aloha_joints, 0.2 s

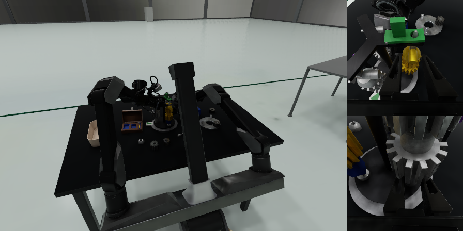R joints 21 130 -115 14 54 -54, 478 -12 53, 3 94 -34, 100 -3 1, 20. L joints -35 93 -69 -8 -27 36, 382 28 188, 29 -86 -42, -95 -31 -4, 29. Camera -512 246 680, 81 -25 -53, -29 -96 0
[-0.613, 1.616, -1.211, -0.141, -0.472, 0.620, 0.31, 0.363, 2.262, -2.009, 0.250, 0.944, -0.941, 0.21]

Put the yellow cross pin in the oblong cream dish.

[-0.622, 1.638, -1.222, -0.151, -0.470, 0.621, 0.00, 0.363, 2.262, -2.009, 0.250, 0.944, -0.941, 0.00]
